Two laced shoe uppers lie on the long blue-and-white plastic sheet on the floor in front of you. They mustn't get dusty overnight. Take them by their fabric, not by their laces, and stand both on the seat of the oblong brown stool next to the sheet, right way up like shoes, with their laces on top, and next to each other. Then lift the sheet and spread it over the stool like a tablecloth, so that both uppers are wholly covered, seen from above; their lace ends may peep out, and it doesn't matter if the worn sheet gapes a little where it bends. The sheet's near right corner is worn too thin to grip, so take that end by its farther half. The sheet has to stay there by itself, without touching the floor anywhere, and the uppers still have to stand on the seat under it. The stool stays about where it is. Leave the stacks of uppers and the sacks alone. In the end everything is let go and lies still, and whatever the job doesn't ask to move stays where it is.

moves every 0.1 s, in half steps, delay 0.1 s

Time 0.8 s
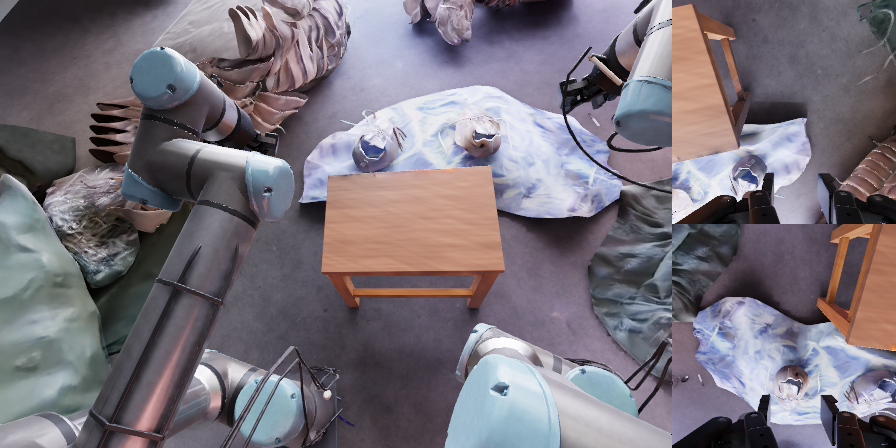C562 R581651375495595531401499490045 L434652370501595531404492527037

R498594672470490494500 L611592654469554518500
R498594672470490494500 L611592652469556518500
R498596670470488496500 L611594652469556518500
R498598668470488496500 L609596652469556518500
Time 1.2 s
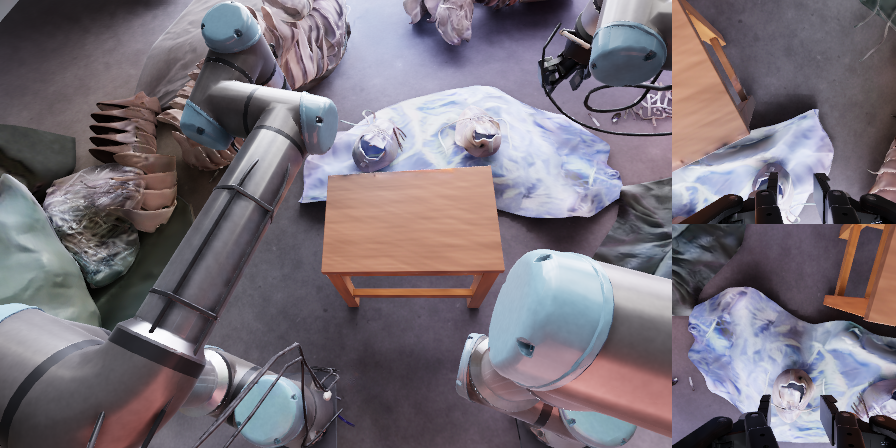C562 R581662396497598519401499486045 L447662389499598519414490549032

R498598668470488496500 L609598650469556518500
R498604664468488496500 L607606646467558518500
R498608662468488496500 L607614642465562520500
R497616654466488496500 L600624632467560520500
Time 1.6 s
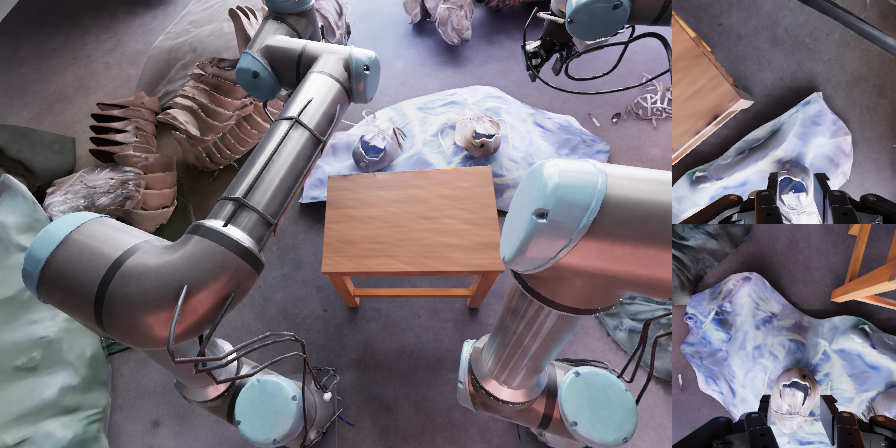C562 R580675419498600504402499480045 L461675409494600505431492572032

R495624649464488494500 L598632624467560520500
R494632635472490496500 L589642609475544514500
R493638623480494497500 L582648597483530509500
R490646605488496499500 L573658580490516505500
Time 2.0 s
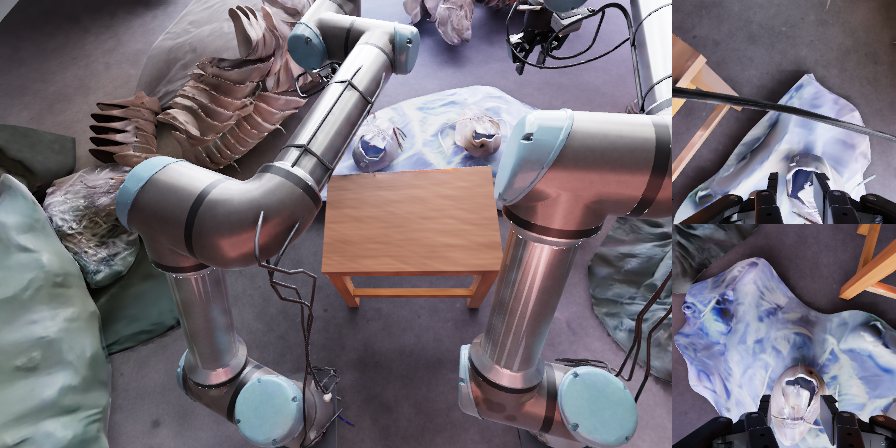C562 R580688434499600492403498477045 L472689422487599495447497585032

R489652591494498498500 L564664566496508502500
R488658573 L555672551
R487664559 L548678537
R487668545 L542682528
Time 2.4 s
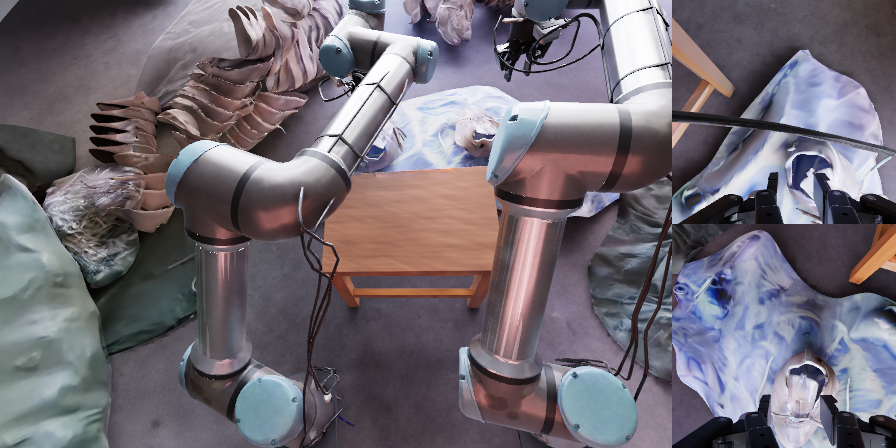C562 R579706446500599488403497475045 L480708431485599493452499588032

R486670537 L537686518
R486672531 L535686514
R486674527 L535686512
R489632519 L527642508
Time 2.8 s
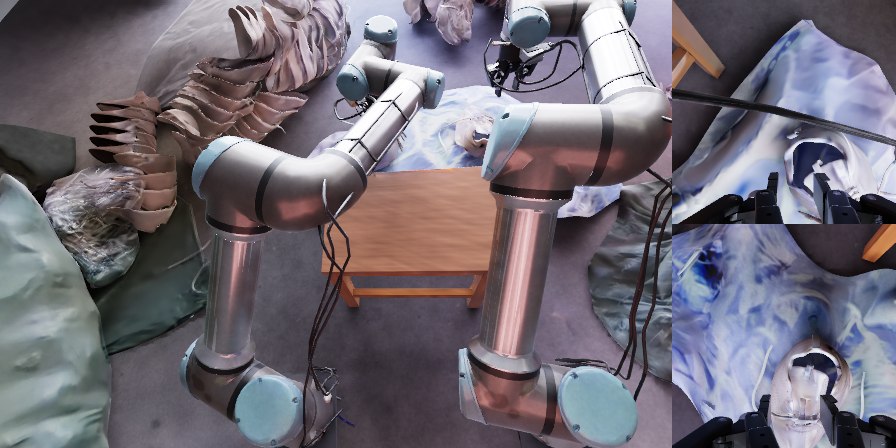C562 R577726451500599489403497475045 L484729434485599494452499588032

R493592512 L518598505
R494554506 L510558501
R496530502 L504532500
R498516500 L502514500
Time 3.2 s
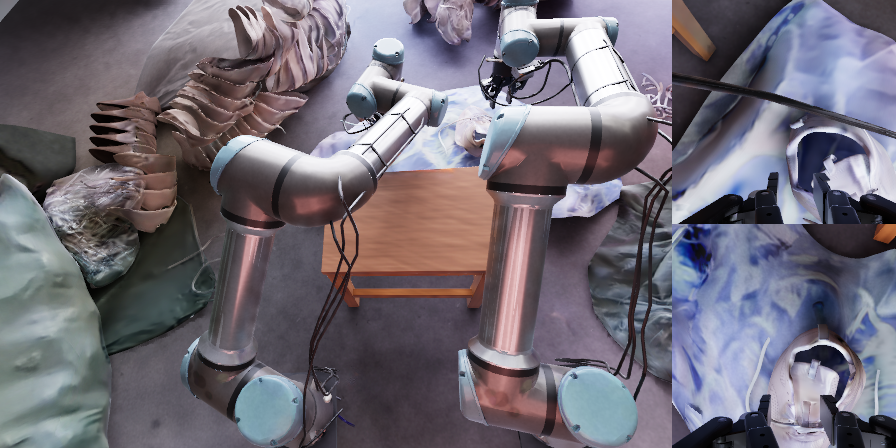C562 R576739453500599489403498475045 L487744435485599494452499588032

R498510500
R500506500 L500494500
L498490500
L498490500
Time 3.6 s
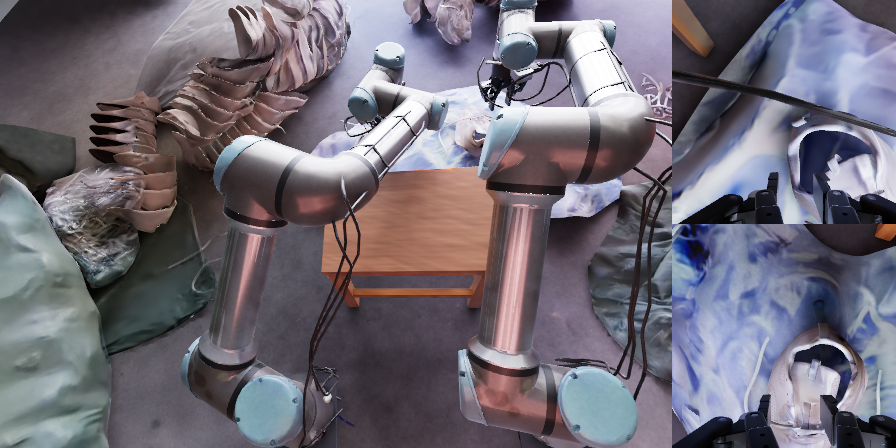C562 R576740453500599488403497475045 L487746435485599493452499588032

L498490500
L500490502
L500490502
L500494502
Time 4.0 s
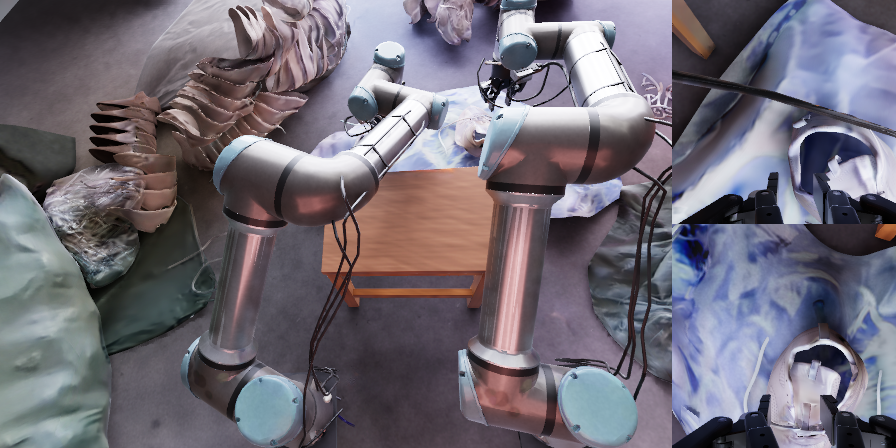C562 R576740453500599488403497475045 L487745435485599493452499588032

hold
hold
hold
hold
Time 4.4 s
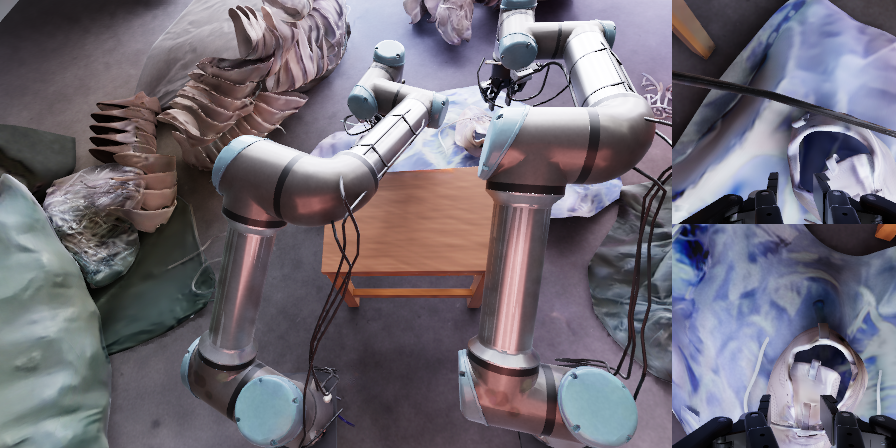C562 R576740453500599488403497475045 L487744435485599493452499588032

hold
R502524496 L496530500
R504550492 L492558500498500498500
R505574490500502502500 L488582501
R507592486 L484600499496500496500
R505592486 L486596497
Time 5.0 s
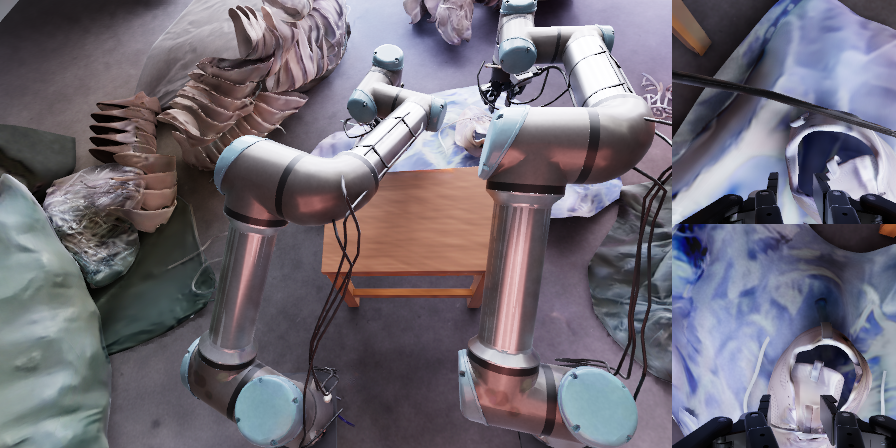C562 R577744452500599489403498476045 L487749435486599493452499588032

R503582488 L486590495
R501574488 L488582493
R499568490 L490576493
R500552492 L492558492
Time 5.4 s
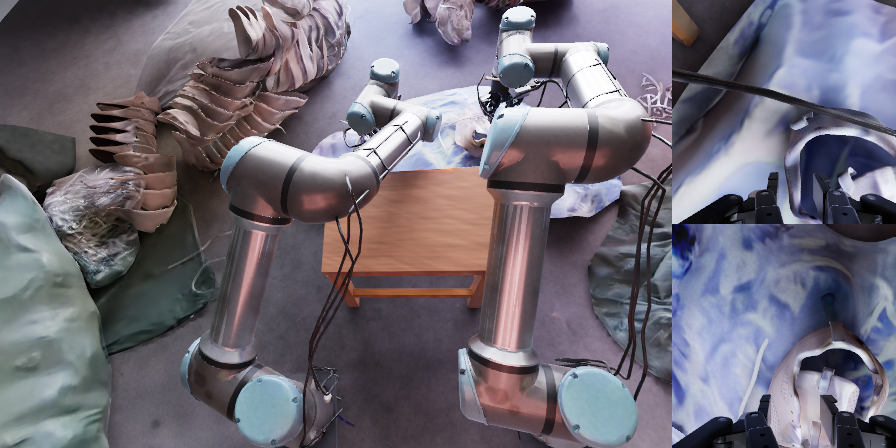C562 R577754451500599489403497476045 L485760435487599493452500588032

R500536494 L492546492
R500524494 L496528494
R500514496 L498516496
R500510496 L498510496
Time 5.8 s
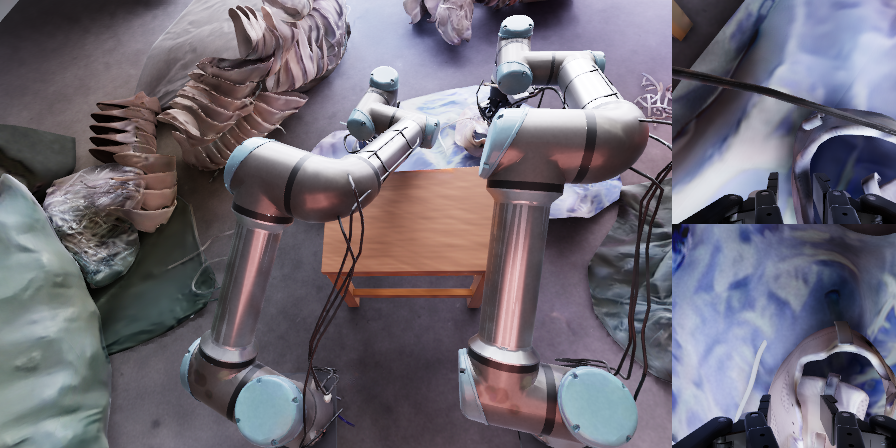C562 R577758451500599489403497476045 L484765435487599493452500588032

R500504498 L498508496
L498506496
L500504498
hold
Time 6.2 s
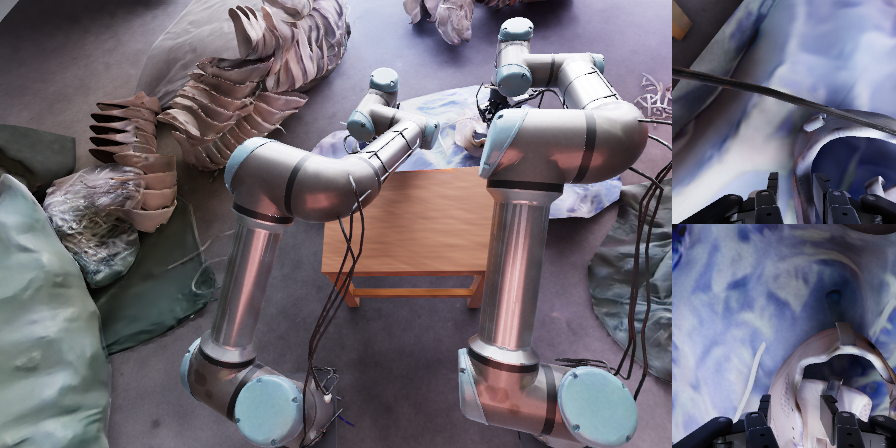C562 R577759450499599488403497476045 L484765434487599492452501588032

hold
hold
hold
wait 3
R500498502500500500460 L500498500500500500468
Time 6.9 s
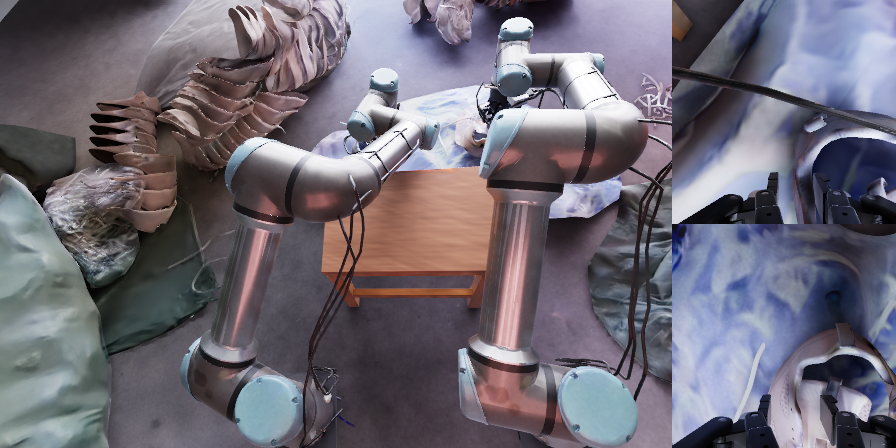C562 R577759450499599488403496476045 L484766434487599492452501588032

R500498500500500500460 L500500500500500500468
R500498500500500500460 L500500500500500500468
hold
R500500500500500500471 L500500500500500500479
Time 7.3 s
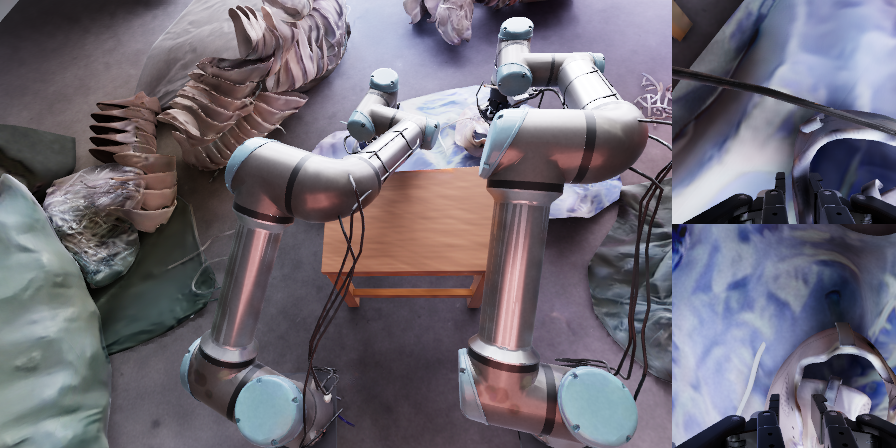C562 R577759450499599488403496476022 L484766434487599492452501588017

R500500500500500500486 L500500500500500500488
R500502500500500500491 L500500500500500500489
R500502500500500500492 L500500500500500500490
R500502500500500500492
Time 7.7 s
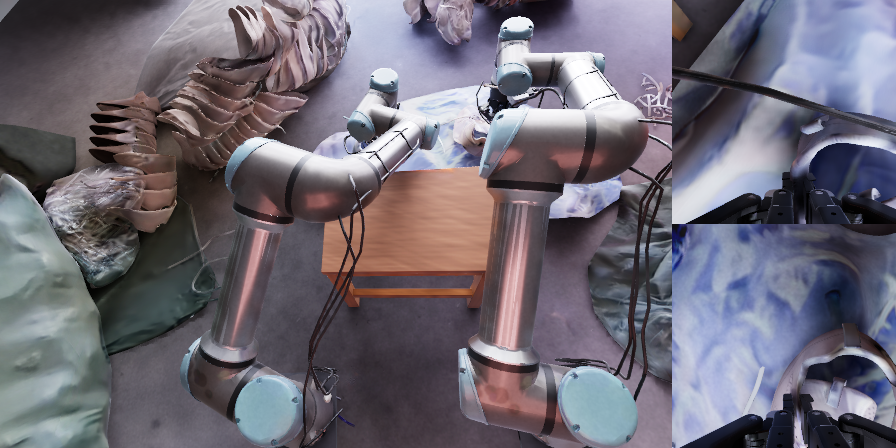C562 R577759450499599488403497476008 L484766434487599492452501588011

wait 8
R500478498 L500478500
R500456498 L500454500
R502412500 L498412502
R506370504 L496372504
R508338502 L494344504
R510320495 L492326504
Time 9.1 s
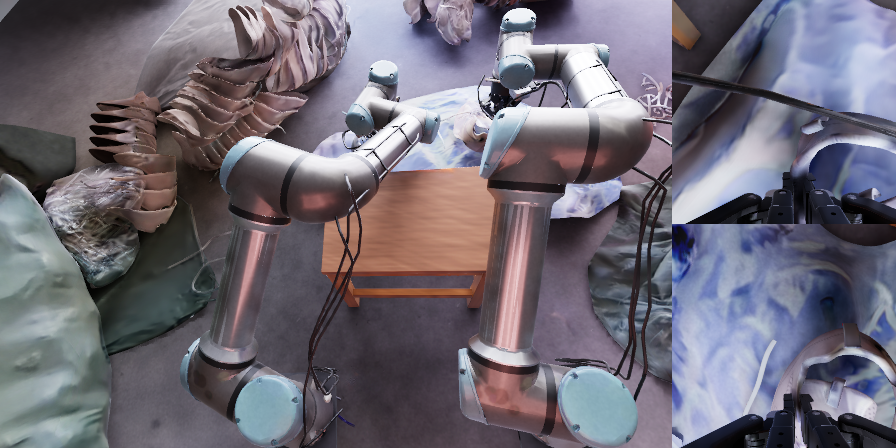C562 R577749450499599488403496476008 L484755434487599492452501588010

R507312484504506500493 L492318500498492494490
R506310472506512500493 L492312498495482486490
R504310458508516500493 L494310492495476480490
R501314448508520500493 L495310490493470476490
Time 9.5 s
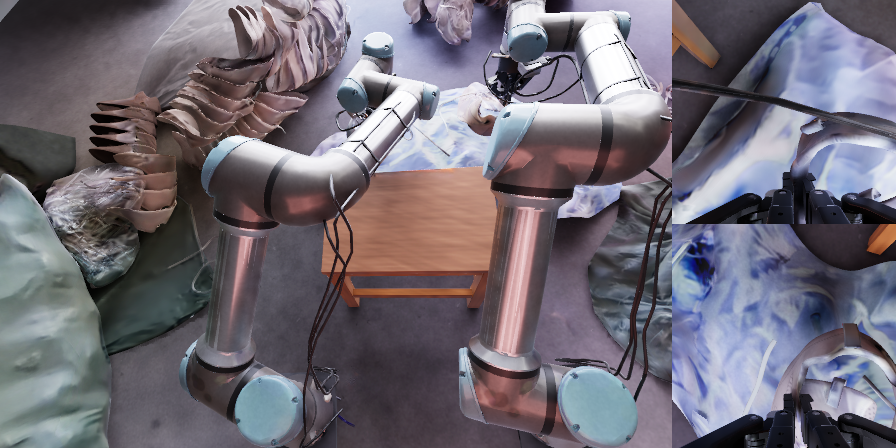C562 R578726448499599489402497479008 L483734434490599490448504586010

R498316440508522500493 L495308488492468474490
R498318436510522497493 L497308486492466474490
R498318434510522497493 L497308486492466472490
R498318432510522497493 L497308484492466472490
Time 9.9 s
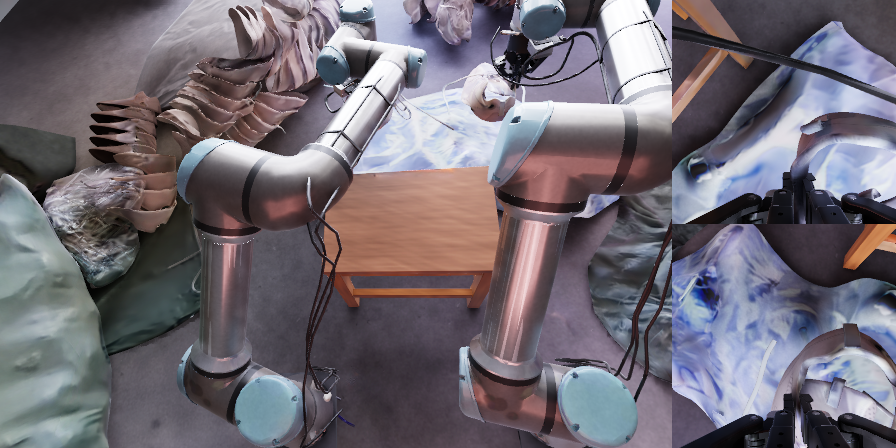C562 R578705441499600493401498487008 L483711433502599486438512578010

R491324422510524497493 L497310480492464472490
R487330413510524499493 L497310476490464471490
R474346395510522499493 L497318456490462471490
R463360380508520500493 L498324436490460469490
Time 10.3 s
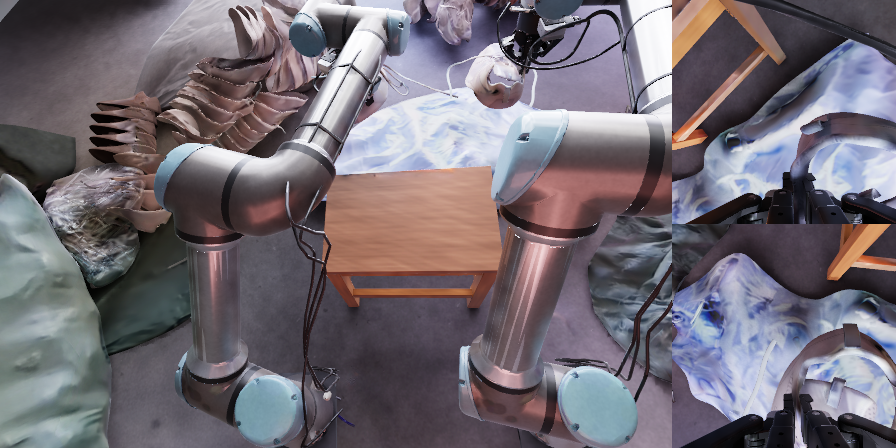C562 R577684432499600497400499497008 L483689431516597484430523567010

R450388363506514500493 L500348404492470474490
R439412349504510500493 L503370378495478482490
R426442340 L503408352497488490490
R420464334 L504438335498494496490
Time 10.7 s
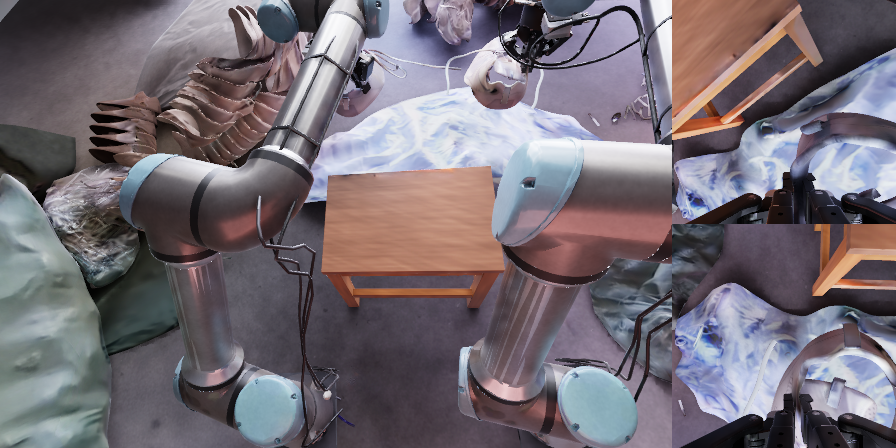C562 R572672418499600499400499503008 L483673421527595484425532558010

R416480331 L508464323
R414490331 L509482317
R414496329 L509492313
R414498329 L509498313
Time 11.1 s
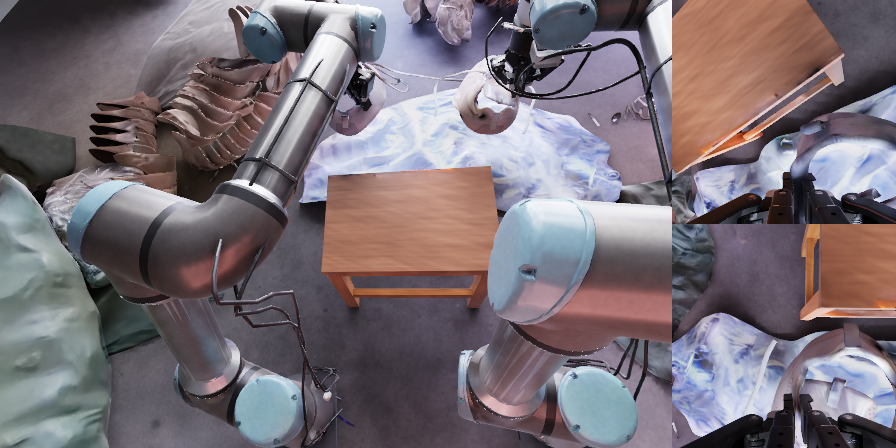C562 R563669398499600500400499504008 L484667401528594483424533556010

R412500329 L509500311
R412502329 L507502311
R412502329 L507502311
R414502329 L507504311
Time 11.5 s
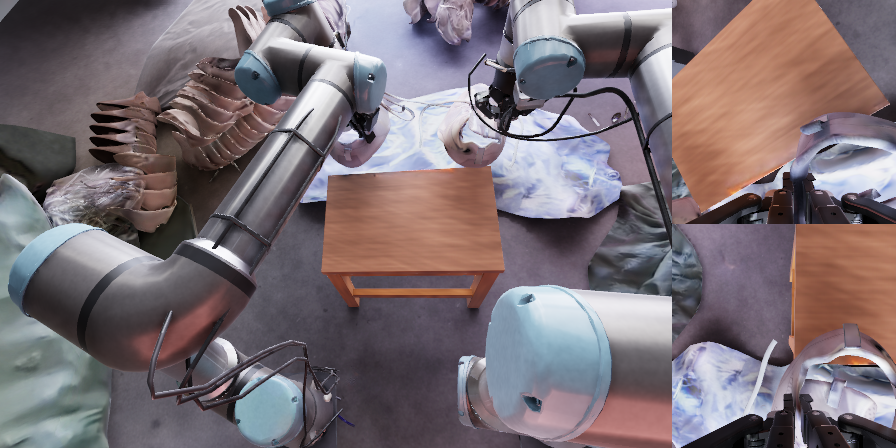C562 R552669378499600500400499504008 L485667378528594483424533556010

R414502331 L507504313
R414502329 L509504313
R414504329 L509506313
R414506329 L507508313
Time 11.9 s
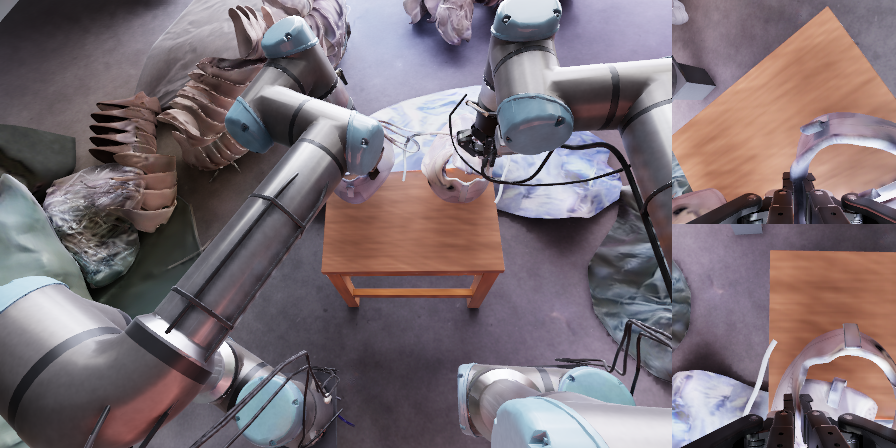C562 R540669355499600500400499504008 L487667353528594483424533556010

R427524356 L507524341
R441540383 L504540368
R461552422 L501552412
R477558453 L501560446
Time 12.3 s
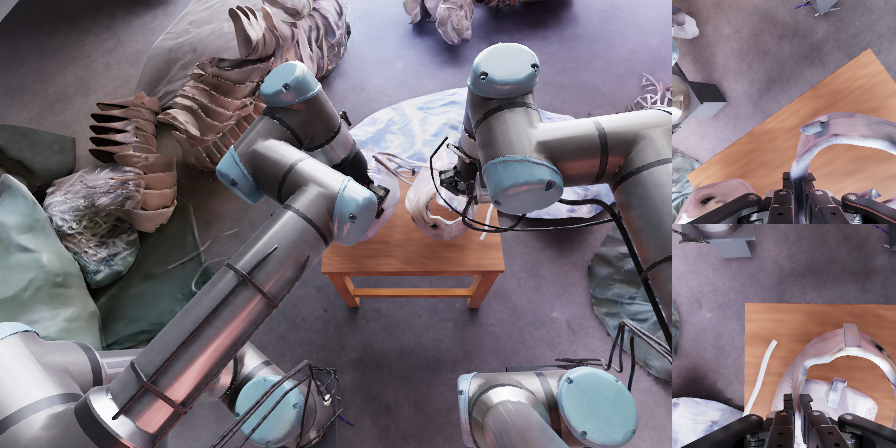C562 R532672339499600500400499504008 L488670334529594483424533556010

R488556475 L498556472
R493550486 L499552486
R498536494 L500536494
R498522496 L500524496
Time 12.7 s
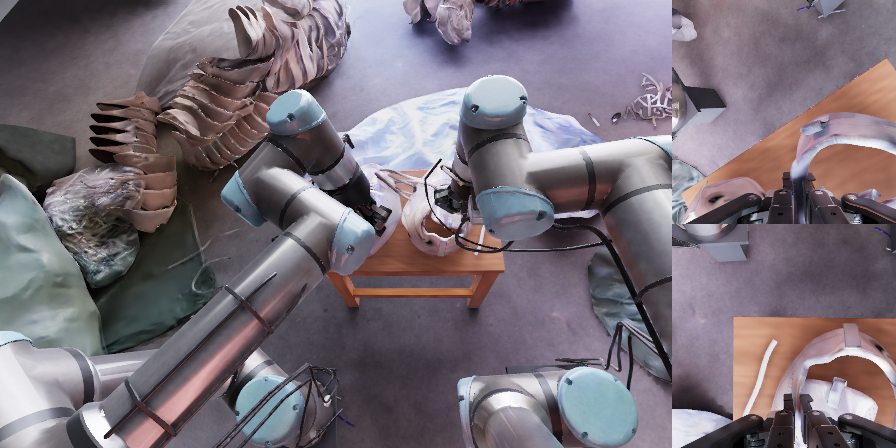C562 R530679336499600500400499504008 L488676331529594483424533556010

R498512498 L500514498
R498506498 L498508500
L498504500
hold
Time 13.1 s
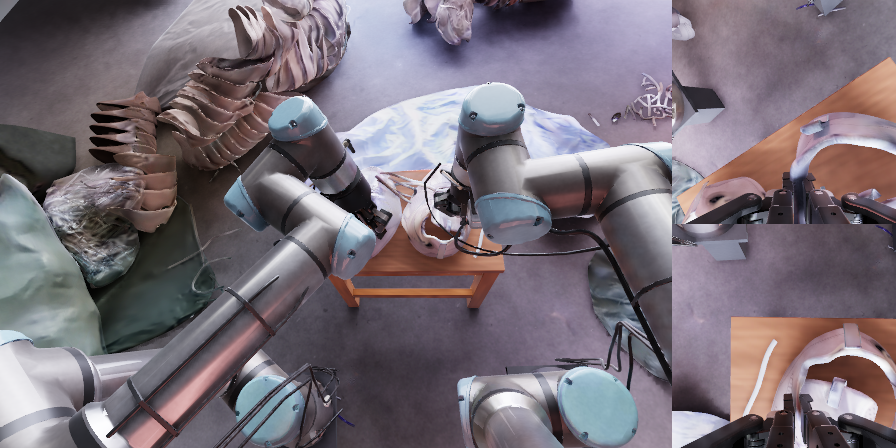C562 R530680336499600500400499504008 L488678330529594483424533556010

hold
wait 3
R502500500500500500527 L500500500500500500522
R502500500500500500527 L500500500500500498522
R502500500500500500527 L500500500500500498522
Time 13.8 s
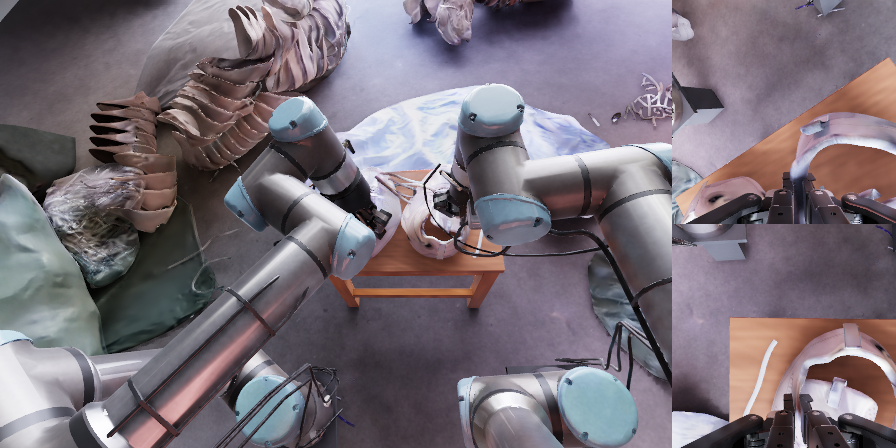C562 R530680335499600500400499504008 L487678330529594483424533556010

R502500500500500500527 L500500500500500498522
R500500500500500500514 L502500500500500500515
hold
hold
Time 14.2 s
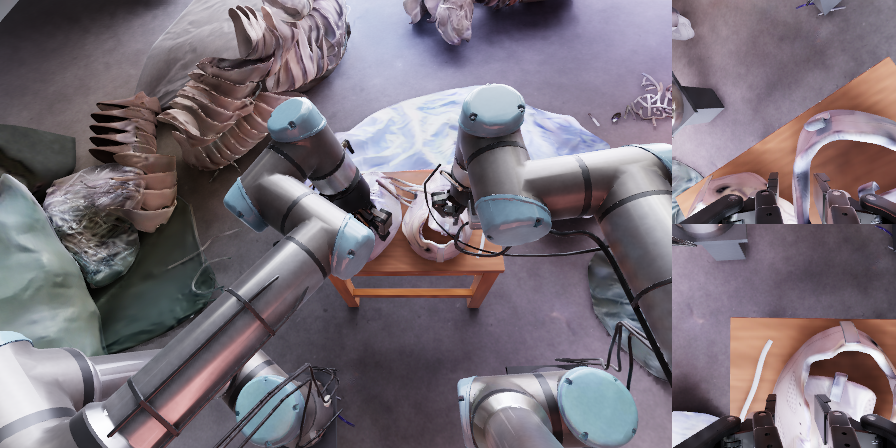C562 R530680335499600500400499504035 L487678330529594483424533556032

hold
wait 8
R504452504 L486460507
R506406506 L475420514
R541400546500498506526 L448404543504492496528
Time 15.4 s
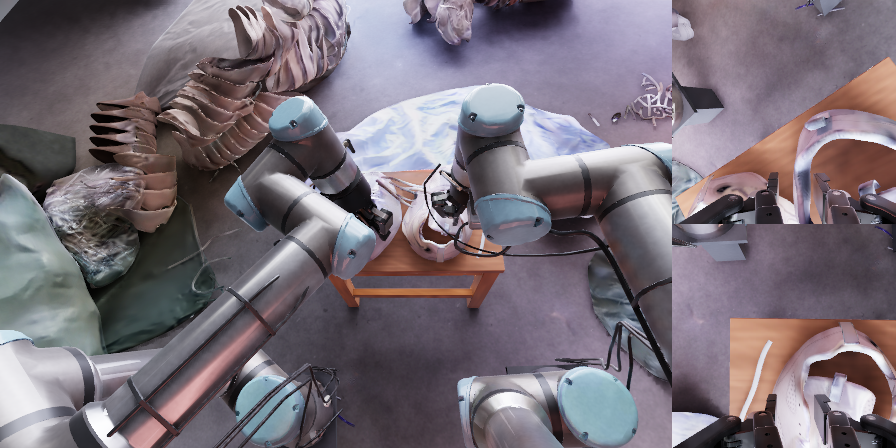C562 R530679335499600500400499504035 L487677331528594483424533556032

R575410582501496512526 L426400568506486494528
R609446620503494520526 L406432602509476489528
R633478644503492524526 L389464627511470487528
R648500660504492526511 L380492645513464485517
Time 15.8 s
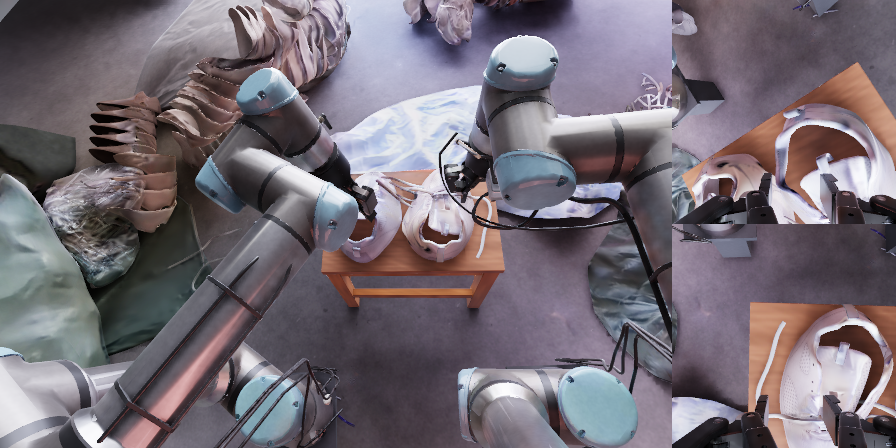C562 R539668346494600500400494502061 L478666340532594488422534552057

R656514667504492528500 L375508656515460483500
R660520671504492528500 L371516660515458483500
R662522673504492528500 L369520664515458481500
R662524673506492528500 L367522664515458481500
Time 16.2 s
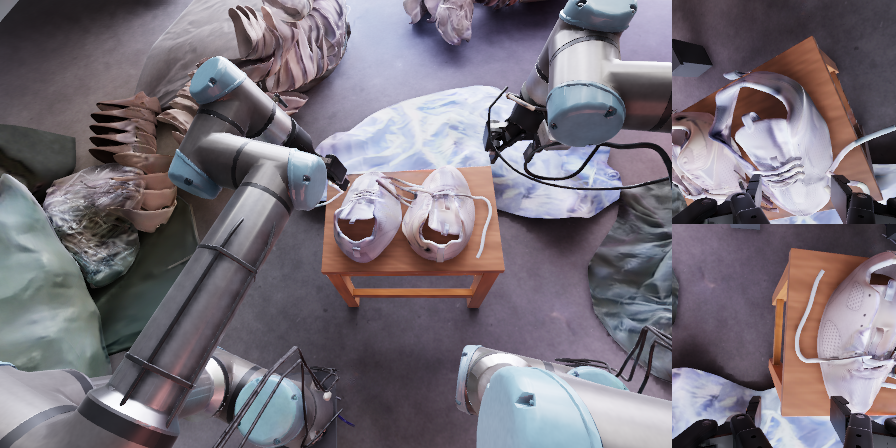C562 R555670363484599500401484499060 L465666356539592498417536542060

R662524673506492528500 L367524664517458481500
R662526673504492528500 L367530664517458483500
R662526673504492528500 L367534664517456483500
R662528673504492528500 L371548662517454481500
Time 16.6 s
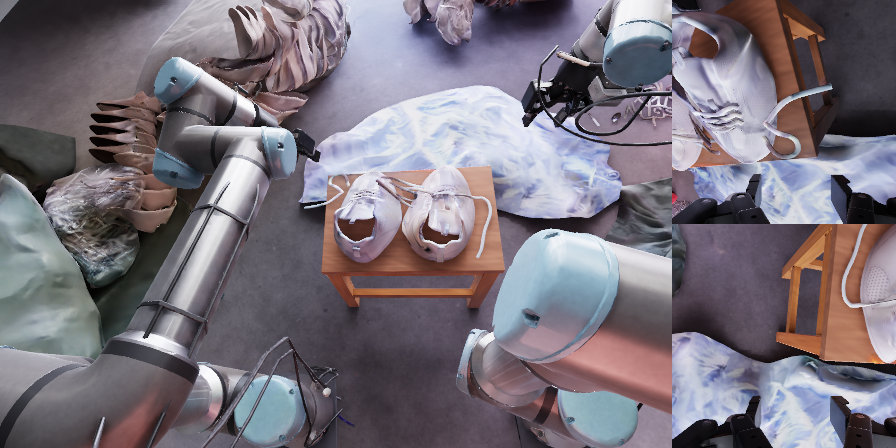C562 R576673387471596501404471495060 L448670379545588513413541528060

R662530671504492528500 L373558660517452481500
R660540669504492530500 L379576655519450479500
R660548667504492530500 L383592649519450479500
R660566661504492532500 L396606636515460483500
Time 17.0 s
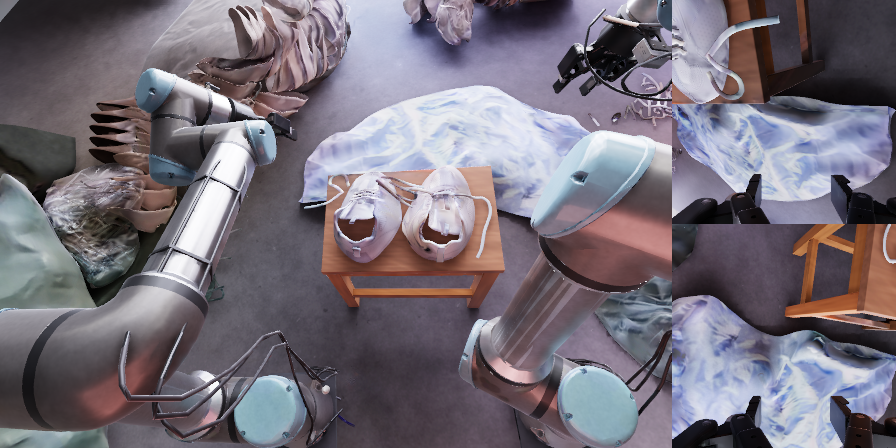C562 R593676405461592501408461491060 L435676396548584527412545515060

R657580655504492532500 L405618622509474487500
R651598641504494528500 L418630605506484494500
R644612628503494524500 L428638596504492496500
R633628610503496516500 L441648584
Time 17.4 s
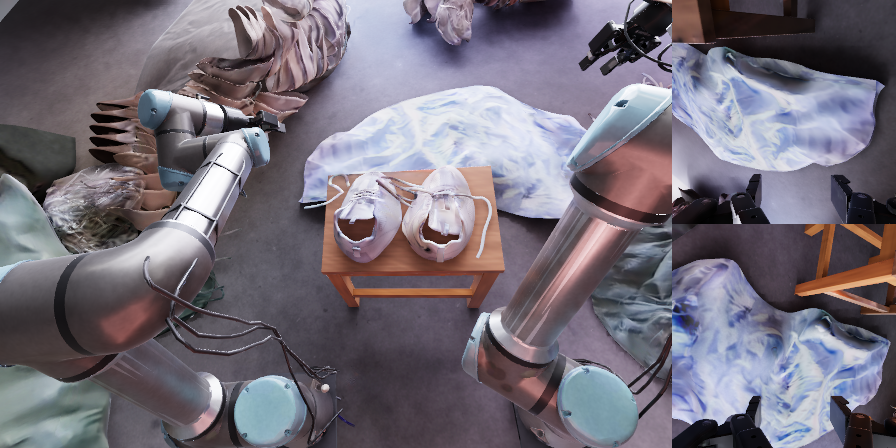C562 R612685424449586501414450488060 L423690411548579537414550506060

R624638597503498510500 L448656575
R613652579 L460664562
R604662568 L467668554
R593674553 L473672546
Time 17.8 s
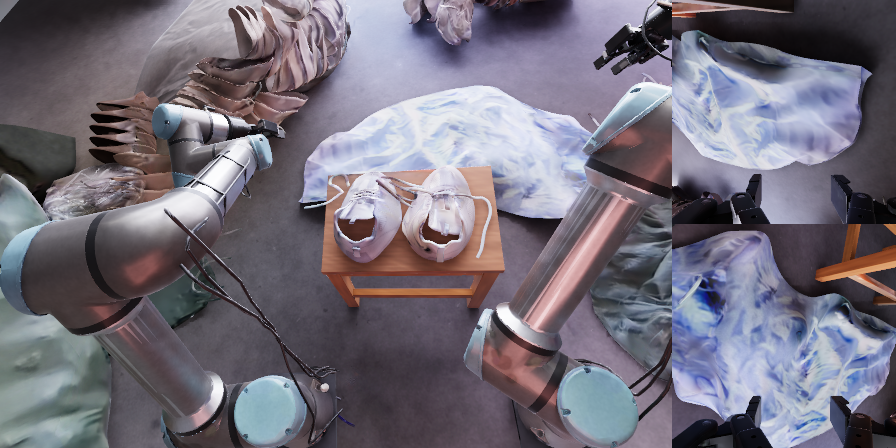C562 R627701437445583501417446486060 L417708421548579538414550505060

R585680543 L478674541
R580686533 L480676537
R576690530 L482678537
R574692526 L482678535
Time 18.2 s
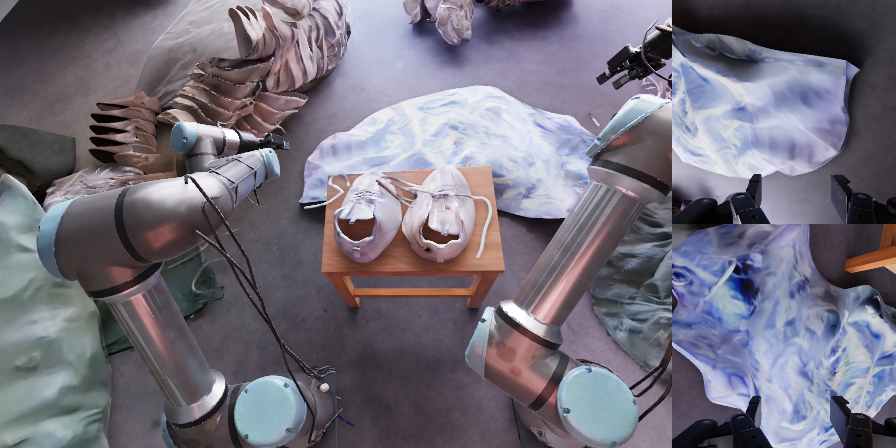C562 R638725443444583501418445486060 L414732427548579538414550505060

R572692524 L482678535
R571692522 L482678535
R571692522 L482678535
R555646517 L487634525
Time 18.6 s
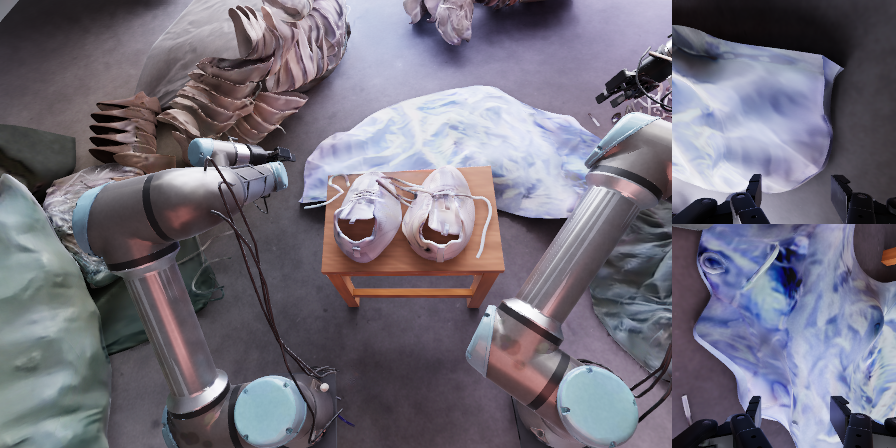C562 R647748446445583501417445486060 L412753432548579538414550505060

R537600510 L491592517
R520558503 L494552508
R510528499 L496526504
R506514500 L498512502
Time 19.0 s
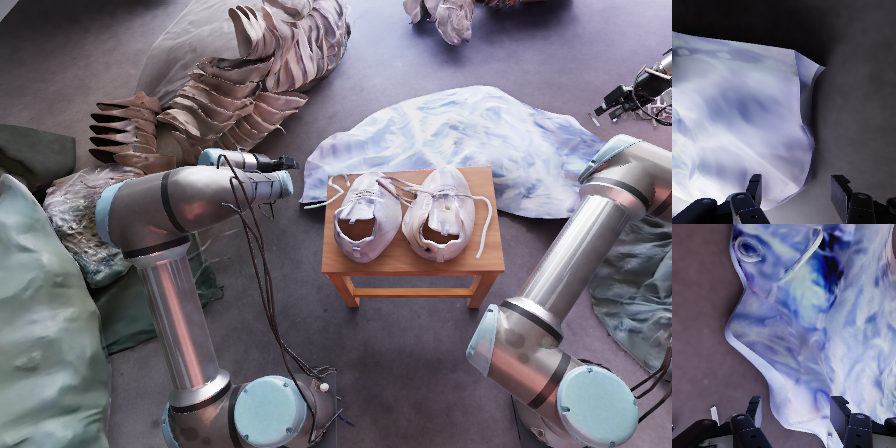C562 R651759448445583501417445486060 L411763433548579538414550505060

R504506498 L498506500
R504502500
hold
hold
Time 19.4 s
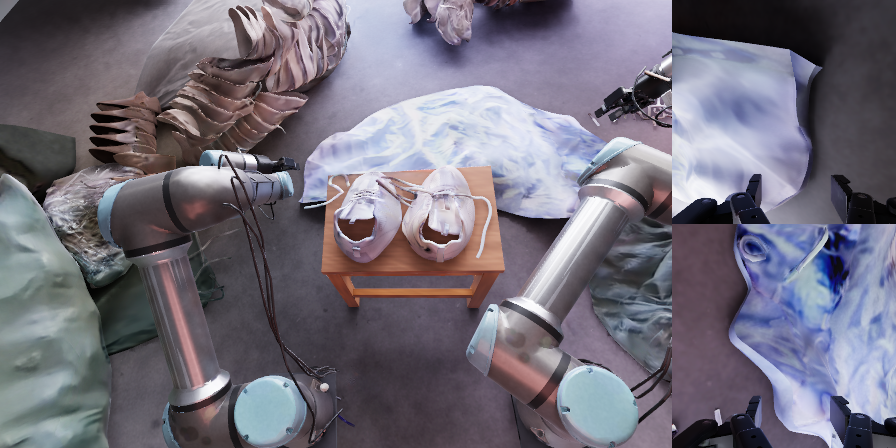C562 R651761447445583501417445486060 L411765434548579538414550505060

hold
hold
hold
hold
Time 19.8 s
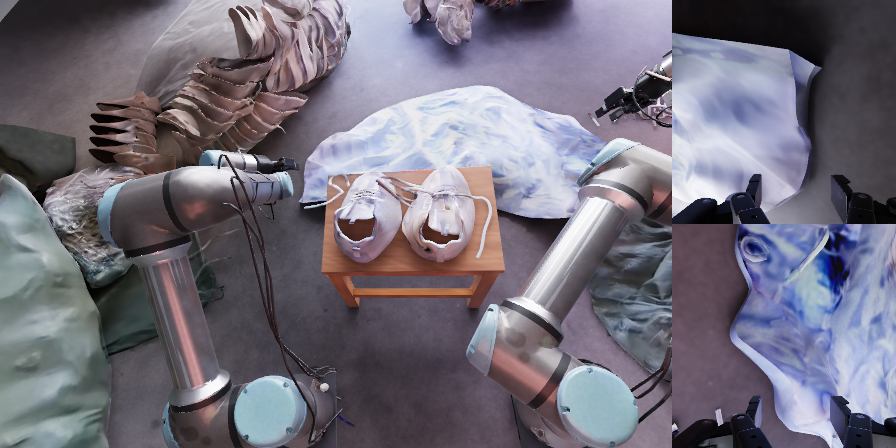C562 R652760447445583501417445486060 L411765434549579538414551505060

hold
R496528494 L515522509
R491556486 L529544520
R487580483 L542566530498500502500
R485592481 L550580535
R483582483 L546574531
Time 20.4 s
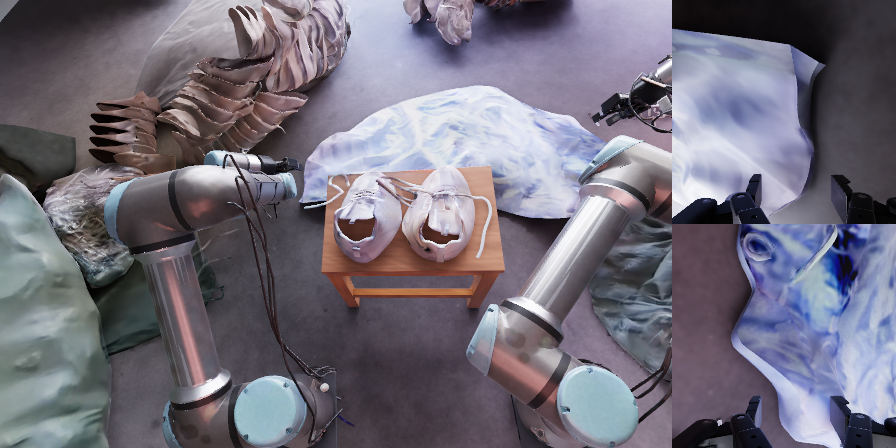C562 R650768446444583501418445486060 L414770436548579538414550505060

R479570489 L540566528
R478554493 L533556524
R474546498 L529548520
R478530501 L521536515
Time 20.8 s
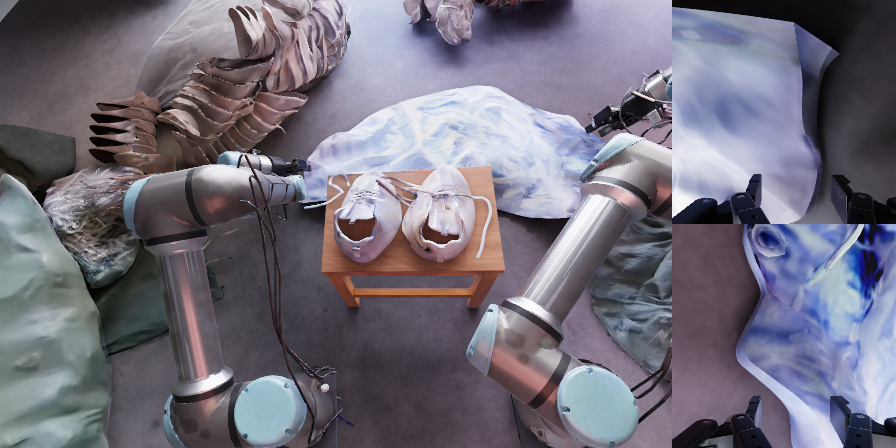C562 R648776444445583501417445486060 L418777439548579538413550505060

R484518501 L515524511
R490510503 L508516506
R494504502 L504510504
R496500502 L502506502
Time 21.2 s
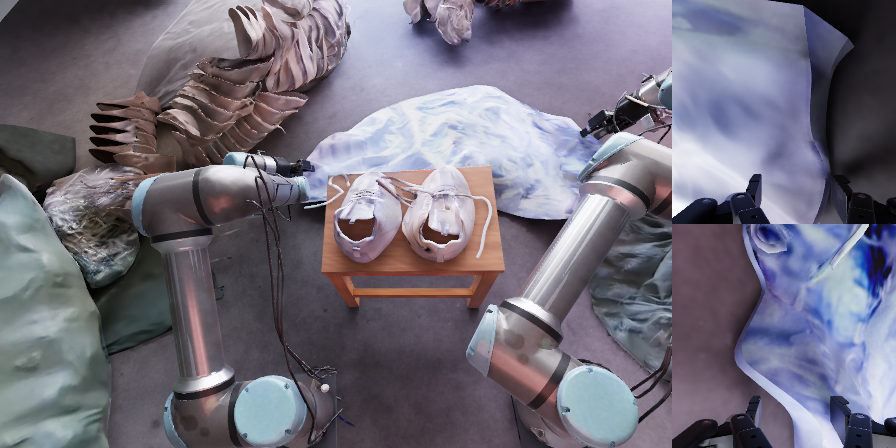C562 R647779444445583501417445486060 L420780440548579538413550505060

L502504502
hold
R498500500500500500460 L502502500500500500460
R500500500500500500460 L500502500500500500460
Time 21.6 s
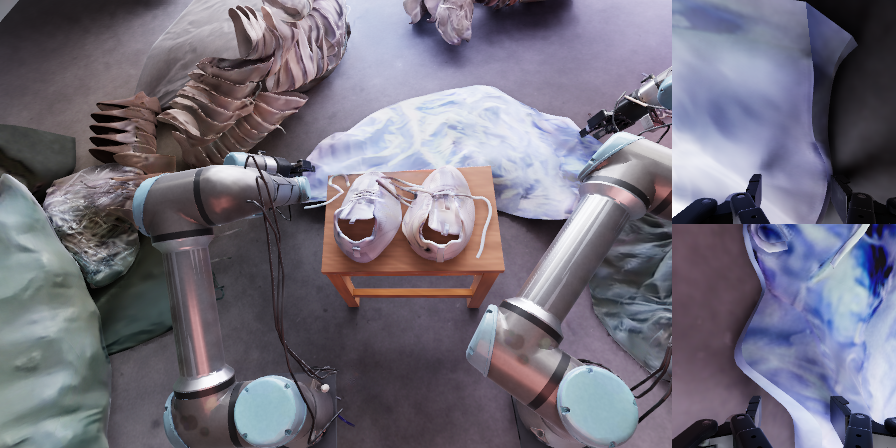C562 R646779444445583501417445486060 L420780440548579538413550505060

R500498500500500500460 L500500500500500500460
hold
R502502498500500498460 L500500500500500500460
R504502496498498500465 L500500500500500500466
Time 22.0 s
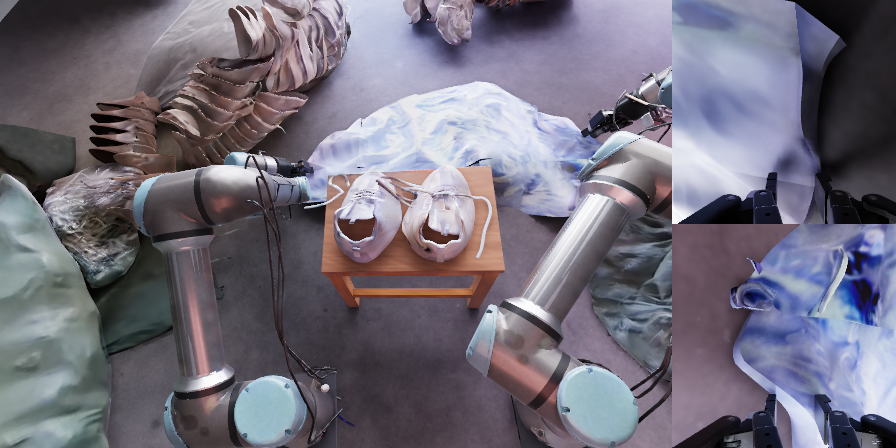C562 R646777445445583502417445486029 L420780441548579538413550505027

R504508492498498500479 L500500500500500500480
R504508492498498500479 L500500500500500500481
R504508494498500500480 L500500500500500500488
R504508494 L500500498500500500490
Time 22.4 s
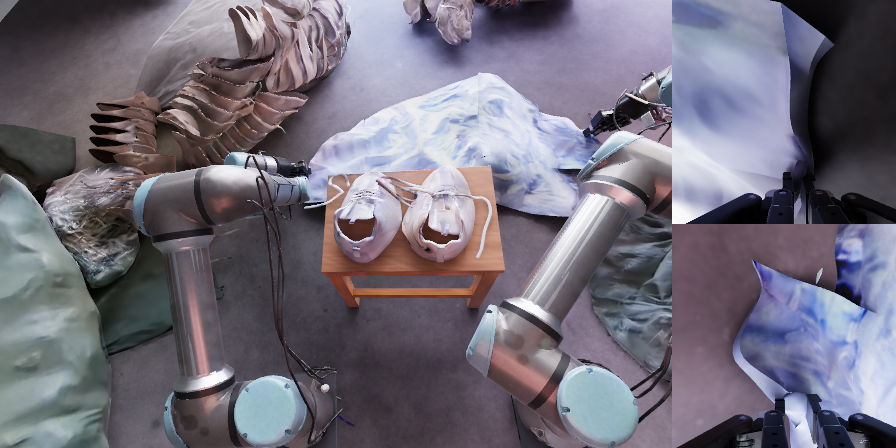C562 R646777445445583502417446486021 L420780441548579538413550505010

R504508494 L500500498500500500490
R504508494 L500500498500500500490
R504508494
R504508494
